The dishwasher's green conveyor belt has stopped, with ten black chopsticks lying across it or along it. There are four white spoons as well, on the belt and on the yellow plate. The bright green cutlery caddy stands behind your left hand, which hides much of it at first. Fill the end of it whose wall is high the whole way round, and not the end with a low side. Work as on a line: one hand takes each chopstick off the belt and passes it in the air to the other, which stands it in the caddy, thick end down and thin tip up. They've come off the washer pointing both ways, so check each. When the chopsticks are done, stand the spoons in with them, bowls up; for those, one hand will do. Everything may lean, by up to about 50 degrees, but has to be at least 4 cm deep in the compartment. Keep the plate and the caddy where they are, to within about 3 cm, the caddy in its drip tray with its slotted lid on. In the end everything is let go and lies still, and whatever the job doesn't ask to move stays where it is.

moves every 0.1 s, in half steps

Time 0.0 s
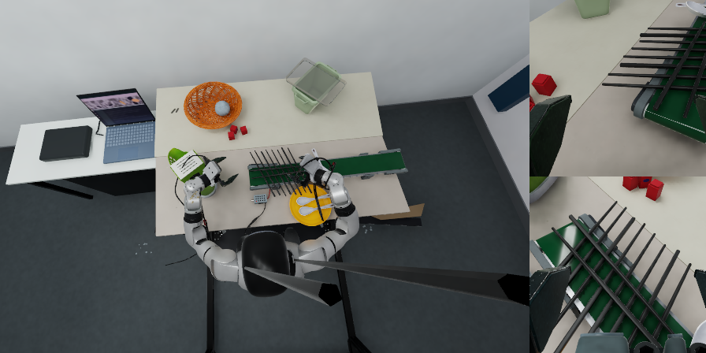C572 R524698324432554550556493583082e570695267 L463702326574533559560508420082e431705258

R489506503498492495460
R479514505497486489460
R465526511494476481460
R457534513493470476470
R451542515490466472483
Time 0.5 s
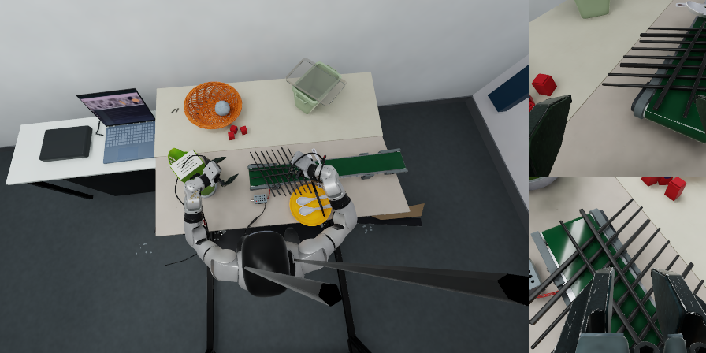C572 R517700326431561538541489591022e566691273 L463702326574533559560508420082e431705258

R449550514488464471494
R449552514488464471500
R454550514488464471500
R458544514490466472500
R467536511493472476500
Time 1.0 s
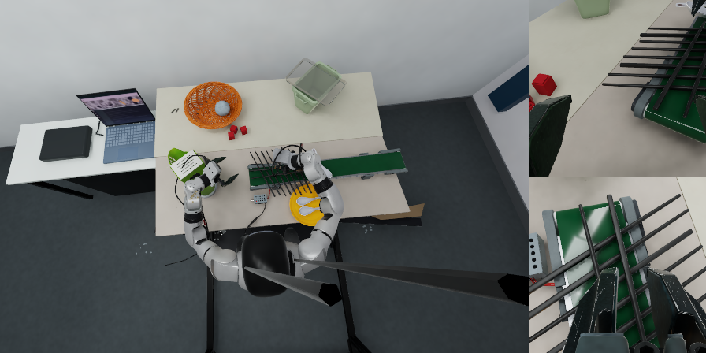C572 R505709329437576514512491599019e554687284 L463702326574533559560508420082e431705258

R474530511495478479500
R487518507498486487500
R487512507499488490500
R485506506499488490500
R481504506500488491500
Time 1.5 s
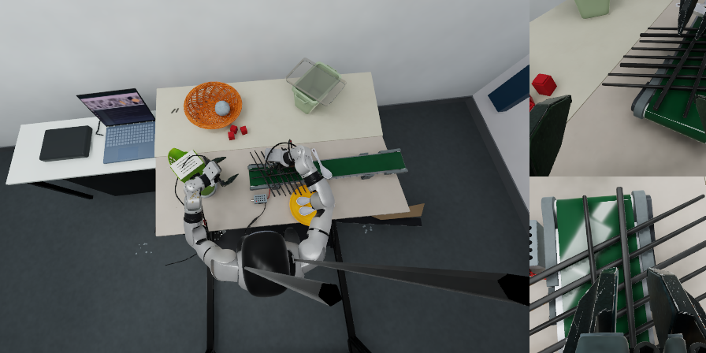C572 R501713331443582505499493600019e546685288 L463702326574533559560508420082e431705258

R487506507499490493500
R486506504499490493500
R485504506499490493500
R485504506500490491500
R491500504501492494500
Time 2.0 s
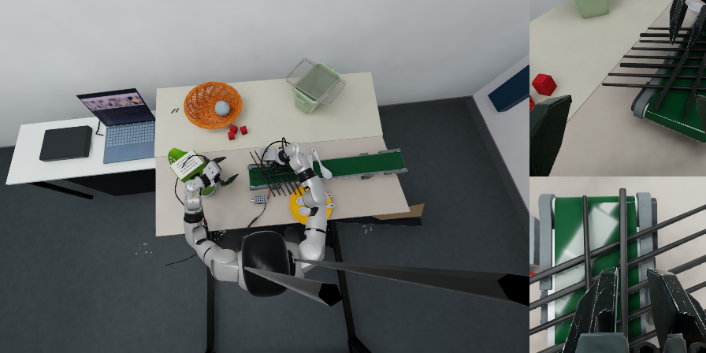C572 R498715332446584500493495600019e540683289 L463702326574533559560508420082e431705258

R496498503
R497494501
R496492500e499486502
R494492499
R492492498
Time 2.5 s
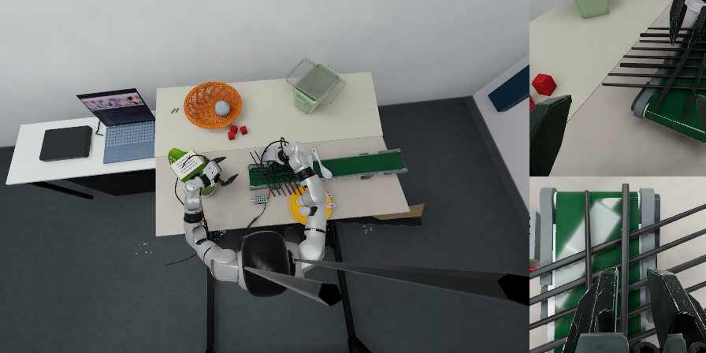C572 R498715331449586499490496599019e538682290 L463702326574533559560508420082e431705258

R496496500
R497494501
R497496501
hold
hold
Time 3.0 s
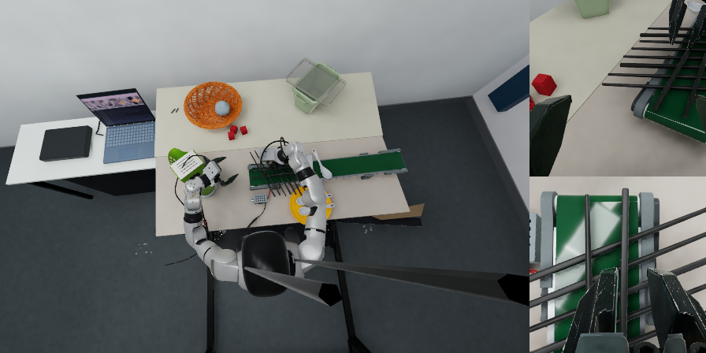C572 R497715331448586499490495599019e538681290 L463702326574533559560508420082e431705258

hold
hold
R491516500 L500500500500500500460
R481534497 L500500500500500500460
R473552495 L500500500500500500469
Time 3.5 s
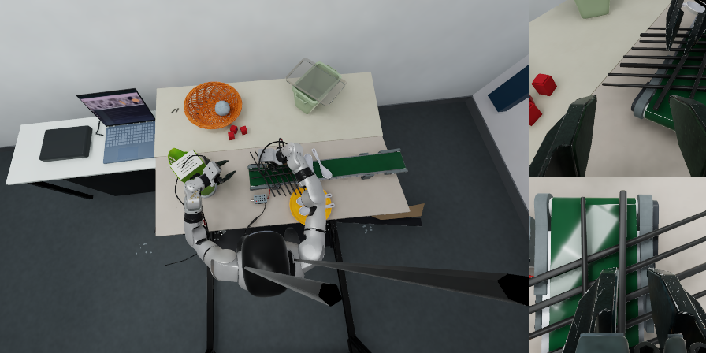C572 R496716332448585500490494599019e538682290 L463702326574533559560508420048e431705258

R473562492 L500500500500500500488
R481552497
R494544499
R502528501499500497482 L507500495507500504500
R503518499499500497482 L516500491516500509500
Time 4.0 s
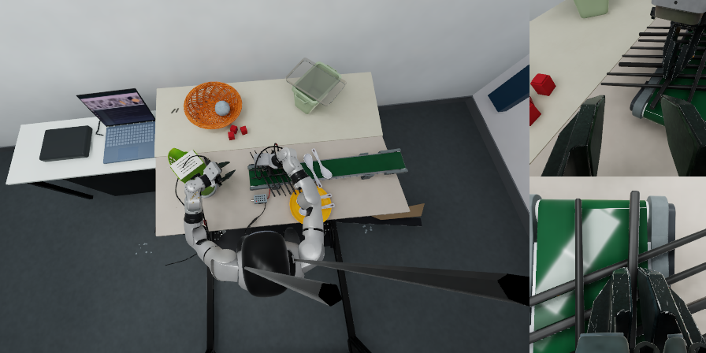C572 R491725331447585499490495599006e535687290 L464703325574533559559510420037e431706257

R504510500499500497494 L528496486531502514500
R504510497 L535492482540502519500
R504500497 L538490480545502522500
R504488497 L541488479547502523500
R505470498 L544490478547502523500
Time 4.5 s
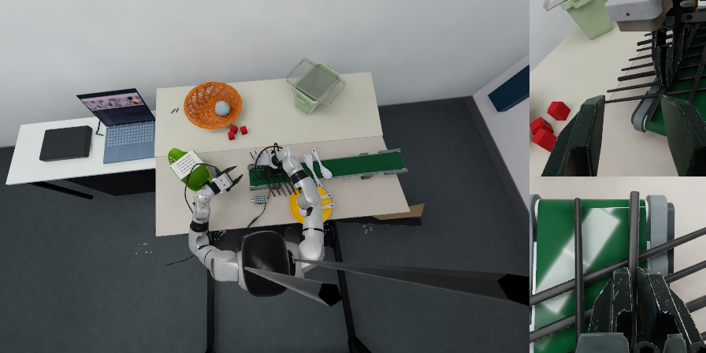C572 R492724331447585499490495599005e535686290 L472703320571526566554539426037e433712251

R502454501 L545492476547502523500
R501452498497504501496 L545494476547502523500
R503458499494508503496 L545494476547502523500
R505462498492514507496 L545496476545502522500
R503464499491516509496 L546496475545502522500
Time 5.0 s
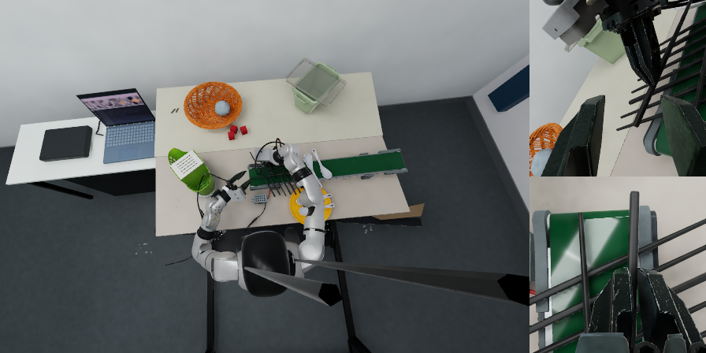C572 R493716332448585501495496600005e536682290 L480703316569515571546567441037e434717245

R504466497491516509496 L546496475545504522500
R501466498491516509496 L546498473545504522500
R501464498492516507496e513476498 L546498473545504522500
R501464498492518507496e513474498 L547500471545504522500
R504468497492518507496 L547500471544504524500
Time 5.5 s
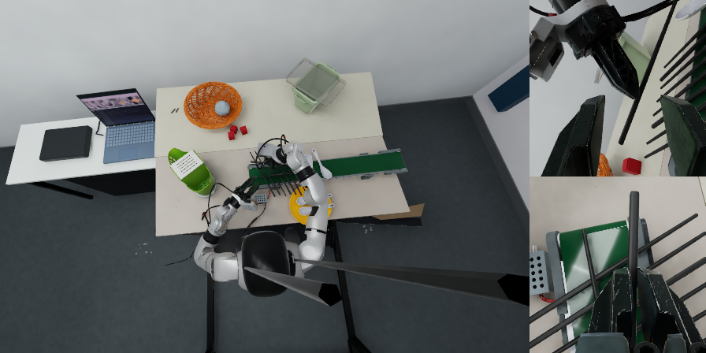C572 R494708332443582503509503600005e539678290 L490702311568501573530590470037e436719241

R505474496489516508496 L548502469542504523500
R504470497491516509496 L548500469543502521500
R503464499491516509496 L548502469543504521500
R503464499492518507496 L548502469543504521500
R504464502492518507496 L547502468542504523500
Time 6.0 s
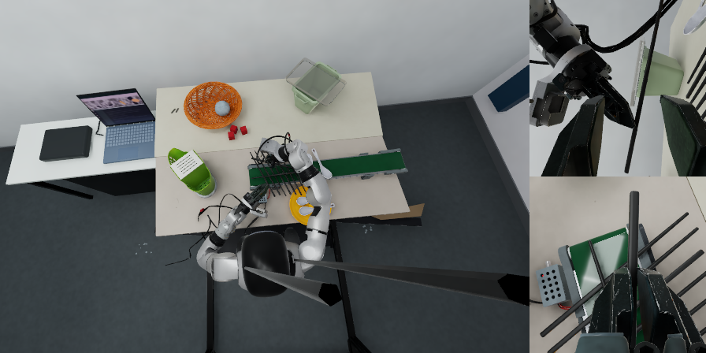C572 R496702332441580505522510597005e541675289 L499702305571489570514599501037e439721241

R506466501491518509496 L547504471540502522500
R504466500491518509496 L549504472541504520500
R506468501491518509496 L560498494533504515500
R504470500492516507496 L568492514523502512500
R504476500494512506496 L554494518512500507500
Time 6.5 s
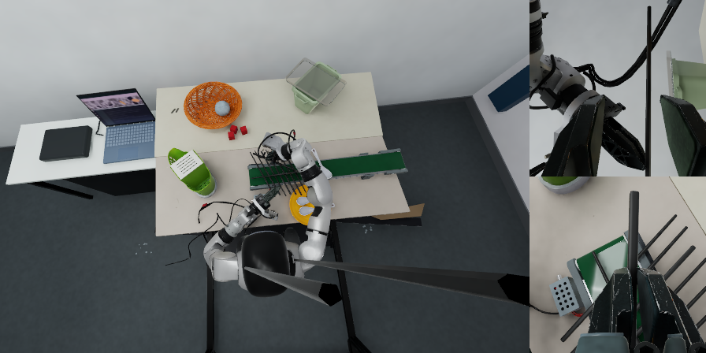C572 R497696332439578509534516593005e541671289 L511700304574480564502596527037e445723246

R504482502495510504496 L540502522
R502486501497508505496 L535502523
R500486500497506505496 L533498523
R500488500498504504496 L526500519
R502490501 L522500514
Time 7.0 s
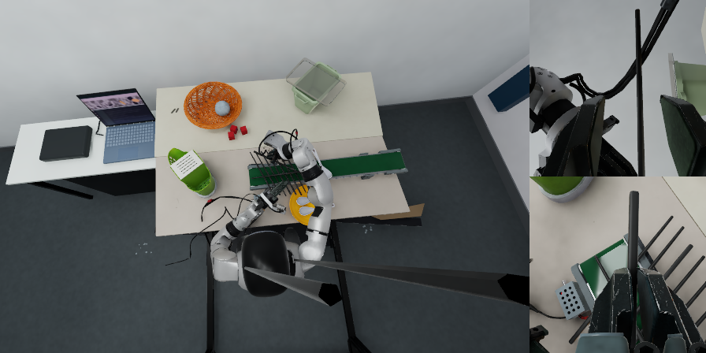C572 R497694332438578511538518591005e541670289 L518699309574481564500596528037e451724252

R502490501498504504496 L518498512
R503494499 L518498510
R501492498 L517498507
R500492500499504502496 L517498507
R500492500 L517498507
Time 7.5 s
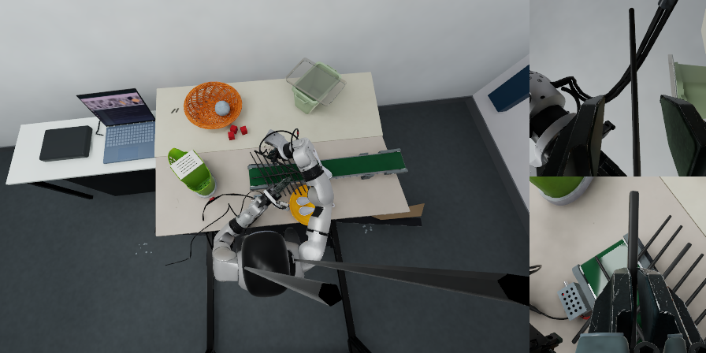C572 R498693333438577511540519590005e541670289 L521699313574481565500596528037e454723255

R498492499 L513498505
R498494499 L509498500
R498494499 L506498497
R498494499 L505498496
L505498496
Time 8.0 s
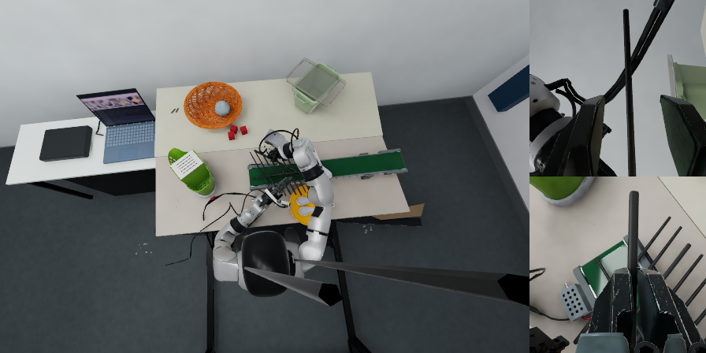C572 R498692333438577512540519589005e541669288 L522699313574482565500596527037e455723256

L505498496
L504498497
L502498496
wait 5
L516498504496502498500
L529496509496504495500
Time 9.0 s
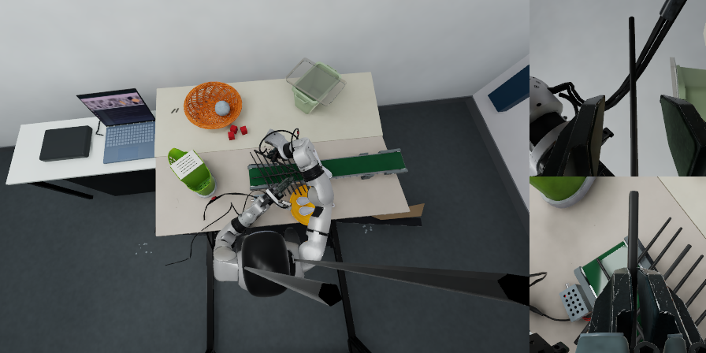C572 R498692332437577512540519589005e541669288 L523698313574480564501596528037e456723257

L539496516496504495485
L540498524495502497485
L538496527496500498492
L534498530
L518502521497500501478
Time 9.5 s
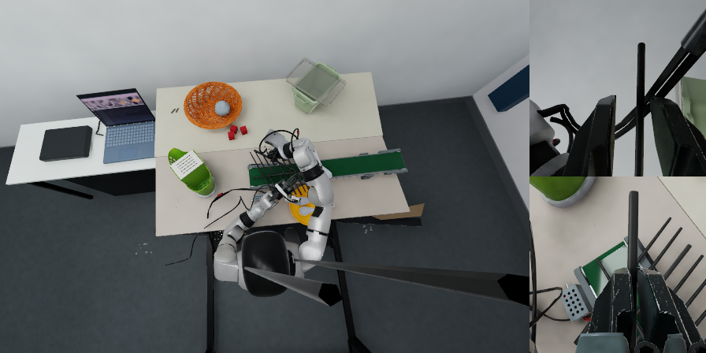C572 R498692332437577512540519589005e541669288 L532696318575480563504596526015e464720262

L507504513497500501478
L500502504498500499492
L501500503500500500495
L499500502500500500495
L499500502498500499495
R500500500499500502518
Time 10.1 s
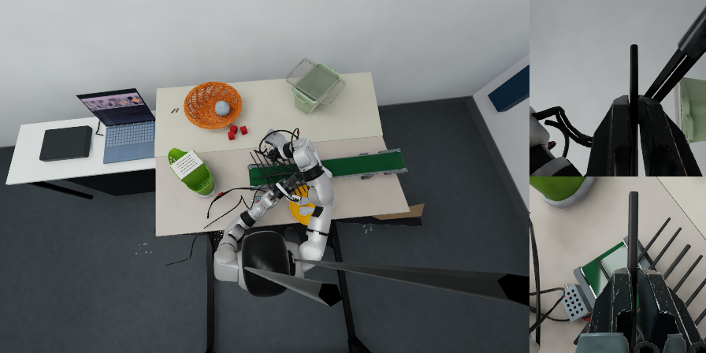C572 R498691332437577512540519589007e541669288 L533696318575480563504596526006e464720263

R502498501499500502518
R502494501500500500512 L493500501498500499495
R504488505 L486498497496500495495
R506482506 L473492492492500489495
R508480507 L465490488490500485495
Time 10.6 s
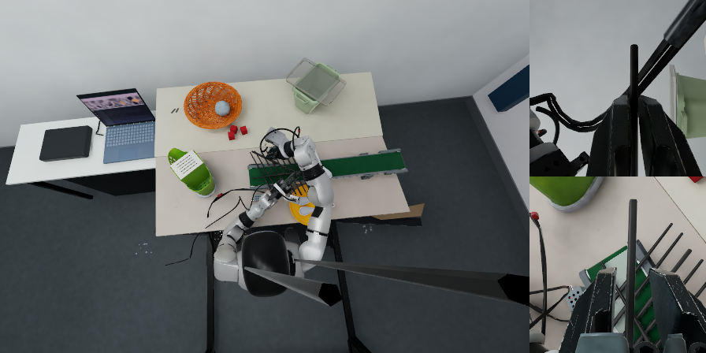C572 R498688332435576511539520590021e541667288 L530697318573480565508597522006e462721261

R511484506 L448486483485502478495
R512488507500500496500 L434484480481502472495
R516504504502494492500 L425480475479502468495
R517516502503492490500 L423476474477502467495
R515518501505492491500 L443478479485502474495
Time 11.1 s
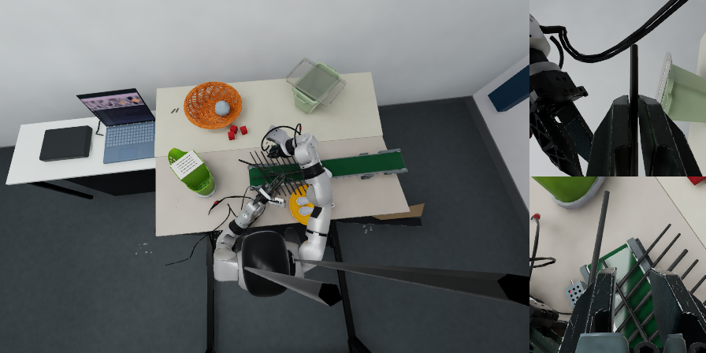C572 R499686332436577509536518592021e539665288 L514694314568476569527596506006e455725252

R518524501503492490500 L443478479485502474495
R517528498504490488500 L434482478481502472495
R516526500503492490500 L444486481483502477495
R517526498503492490500 L443484479484504475495
R517528498506490489500e515500497 L434484478481502472495
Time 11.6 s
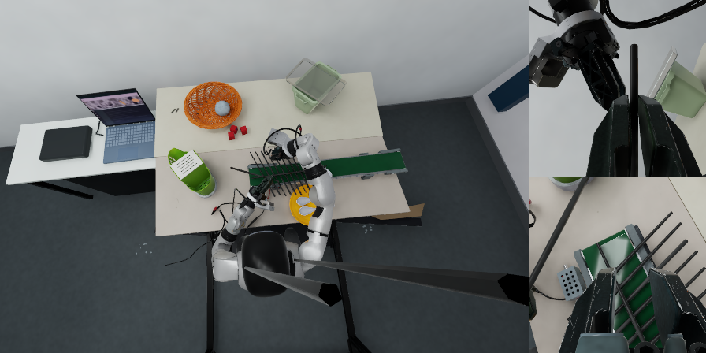C572 R502690332440580507530514594021e542667288 L501691311563473573546589493006e451726245

R516526500505492491500e514498496 L444488481484502475495
R511526497502490492500 L443484479484502475495
R509524496504488493500 L434488478478502472495
R511518497504490493500 L444490481483502477495
R514524496502490492500 L442486480484502475495
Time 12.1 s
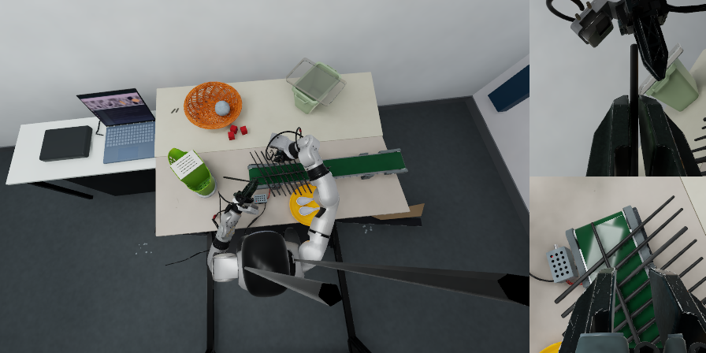C572 R505694331444583505523510597021e545667287 L488688307558471576562576481006e447726236

R515528497502488492500 L434488478480502473495
R514524499502490492500 L444492481483502477495
R516524500505492491500 L442488482481502476495
R517526498505490491500 L434490480478502474495
R515524497505492491500 L444492481480502478495
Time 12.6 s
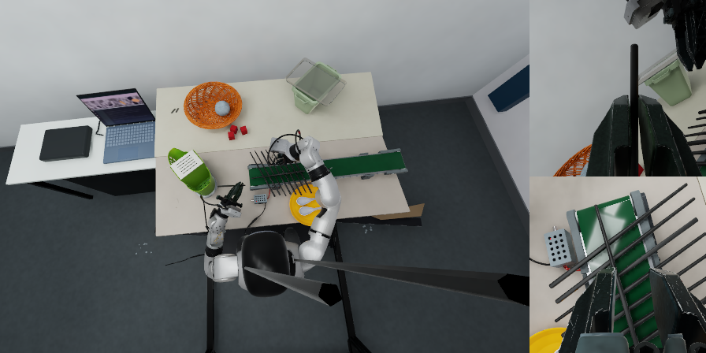C572 R507698329447585502515507599021e546669287 L474686303553472580575559471006e444725230

R516524500505492491500 L442492480481502476495
R519528499505490491500 L434492478478502474495
R516526500503492490500e506498497 L443494483482502479495
R516524500505492491500e506494497 L442492482481502476495
R515524497504490493500 L434494480478502474495
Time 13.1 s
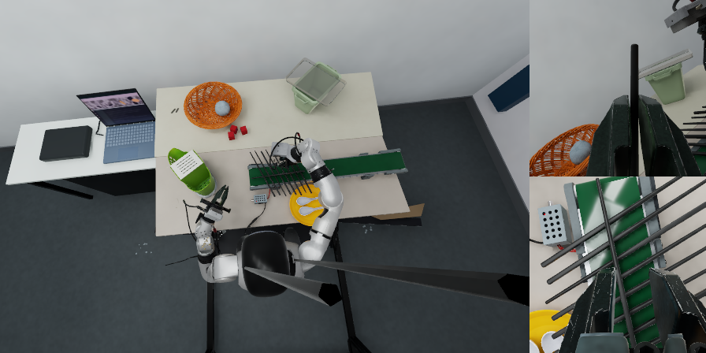C572 R510702328453588500507504600021e548669286 L461683299548474583584540464006e442723225

R513520498503490495500 L442498482480500478495
R510522499503490495500 L439496483478500477495
R514526499502490492500 L431496481476500473495e468470471
R514524499504492493500 L441498484478500477495e470470472
R518524501505492491500 L437496482479500475495
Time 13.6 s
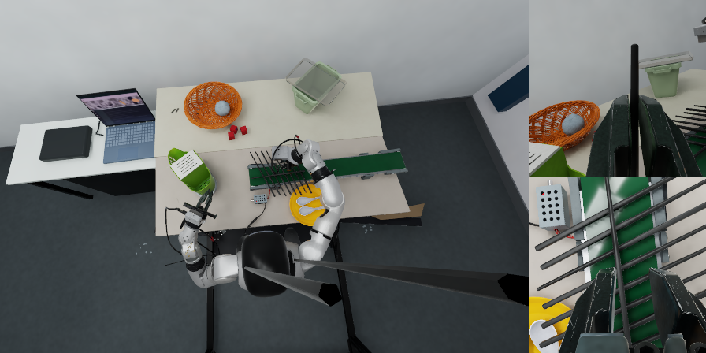C572 R512706327455590499499501600021e550670286 L448681296545478587589518459006e437719221

R519526499505490491500 L428492482478500472495
R516524500504492493500 L438494485481500476495
R516522500504492493500 L439494483481500476495
R516522500504492493500 L439494483479500475495
R516522500505492491500 L439494483480500478495
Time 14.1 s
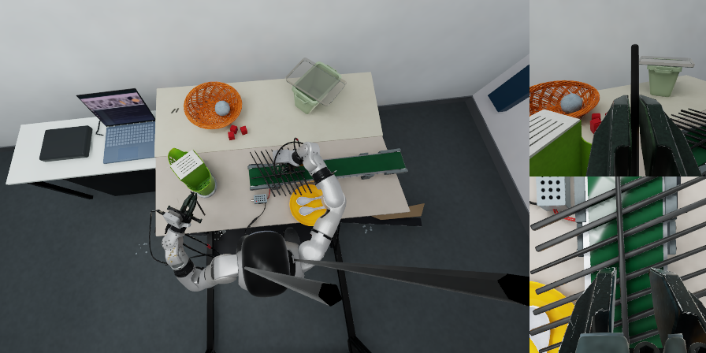C572 R514709326460591498491499600021e551671286 L435680292541483590590495458006e432713219

R513518500503496495500e504494497 L458496489488498484495
R511514501503496495500e501492498 L465496490489498487495
R507512499 L469496490490500490495
R506512501501498498500 L467498489490500490495
R506508501501498498500 L471498491491498491495
